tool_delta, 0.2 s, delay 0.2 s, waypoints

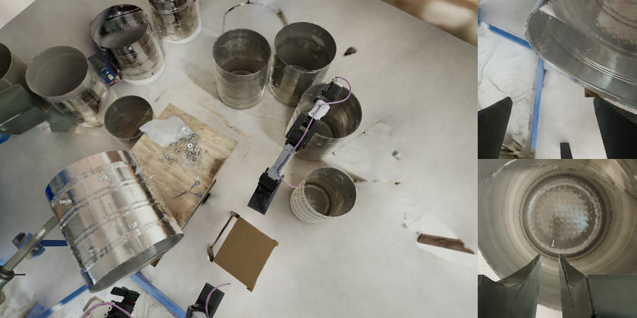R 456 1286 716, 33 76 56, 86 0 -51, 18. L -425 1019 -188, -72 56 41, 49 0 87, 87. Camera 1324, 0 95 30, 100 0 0

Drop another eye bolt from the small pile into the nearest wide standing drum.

R500506499501500499499 L500500500
